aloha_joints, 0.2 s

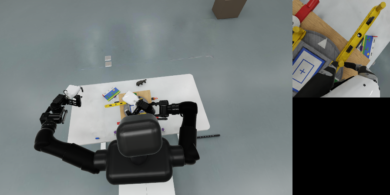R joints 84 -13 2 97 -96 6 -35, 418 88 163, 23 34 -91, 63 66 40, 11, tips -3 147 195, -4 163 211, -20 118 166, -41 123 160, -62 131 156. L joints -97 67 34 -67 76 5 -19, 512 415 174, 27 -25 -93, 92 -20 32, 31, tips 13 117 202, 14 168 216, 27 115 170, 49 119 164, 70 124 158. Camera -108 -35 1151, 49 -3 -87, -8 -100 -1
[-1.688, 1.165, 0.592, -1.166, 1.323, 0.082, -0.327, 0.32, 0.013, 0.117, 0.202, 0.014, 0.168, 0.216, 0.027, 0.115, 0.170, 0.049, 0.119, 0.164, 0.070, 0.124, 0.158, 1.459, -0.226, 0.043, 1.691, -1.679, 0.103, -0.604, 0.12, -0.003, 0.147, 0.195, -0.004, 0.163, 0.211, -0.020, 0.118, 0.166, -0.041, 0.123, 0.160, -0.062, 0.131, 0.156]

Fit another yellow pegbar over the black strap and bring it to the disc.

[-1.688, 1.165, 0.592, -1.166, 1.323, 0.082, -0.327, 0.32, 0.013, 0.116, 0.202, 0.014, 0.169, 0.216, 0.027, 0.115, 0.170, 0.049, 0.119, 0.164, 0.070, 0.124, 0.158, 1.433, -0.216, 0.043, 1.676, -1.699, 0.103, -0.595, 0.00, -0.003, 0.146, 0.195, -0.004, 0.163, 0.211, -0.019, 0.118, 0.166, -0.041, 0.123, 0.160, -0.062, 0.131, 0.156]
